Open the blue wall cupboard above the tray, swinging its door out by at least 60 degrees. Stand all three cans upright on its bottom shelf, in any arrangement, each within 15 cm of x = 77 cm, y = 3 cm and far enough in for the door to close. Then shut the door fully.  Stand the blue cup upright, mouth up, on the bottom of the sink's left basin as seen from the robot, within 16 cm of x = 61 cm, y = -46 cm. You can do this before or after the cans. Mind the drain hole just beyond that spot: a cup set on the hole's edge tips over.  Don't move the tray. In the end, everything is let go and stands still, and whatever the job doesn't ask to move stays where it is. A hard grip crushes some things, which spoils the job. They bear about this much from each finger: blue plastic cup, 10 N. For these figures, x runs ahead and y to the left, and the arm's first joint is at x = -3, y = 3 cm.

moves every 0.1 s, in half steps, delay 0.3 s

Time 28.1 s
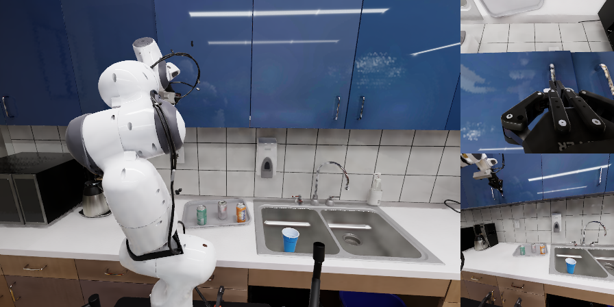C516 R426519513503568574400500504008e446521355

R569498292502472500493
R583498296504472501493
R595498308506470503493
R606498320506470503493
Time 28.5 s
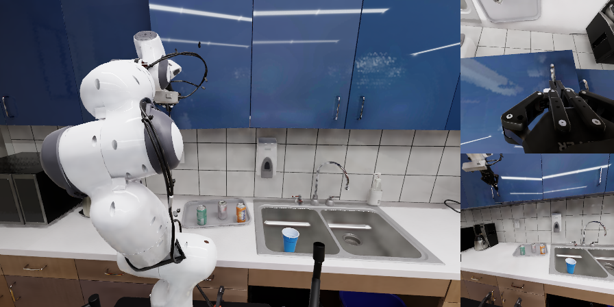C516 R429519492495568573400500493008e448526337

R616498333506470503493
R624498345508470503493
R632498360508470503493
R638500371508470503493
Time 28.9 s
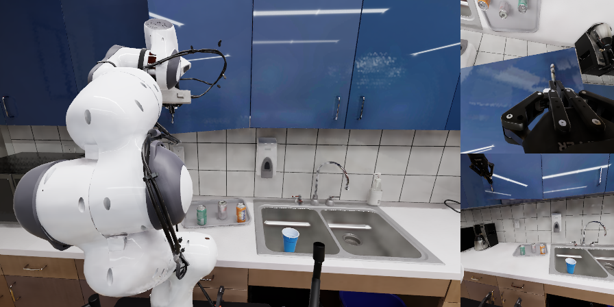C516 R442519463485570570402500478008e457538315

R644500386508470503493
R647500396506470501493
R653500411506468501493
R655500422504468501493
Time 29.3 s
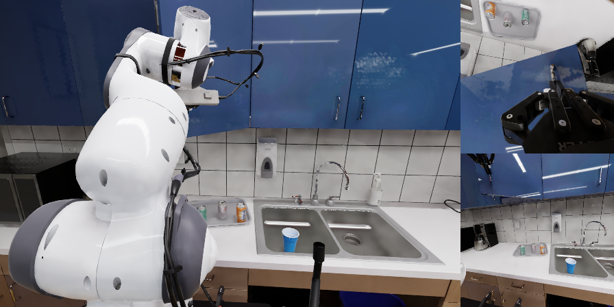C516 R461519442475568568406499466008e465548305

R657500434502466500493
R660502445500466500493
R662502457500464500493
R663502468498464500493
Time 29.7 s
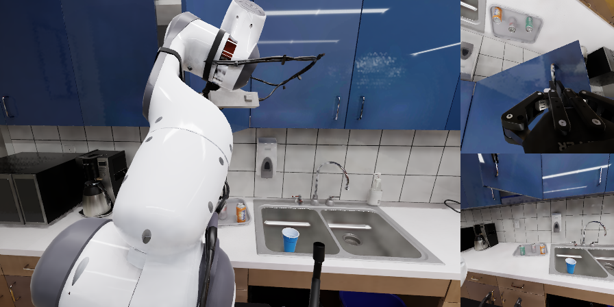C516 R481519429467567567410500456008e472554301

R653502480498464500493
R643502489496466497493
R620502496496470497493
R601502501494474497493
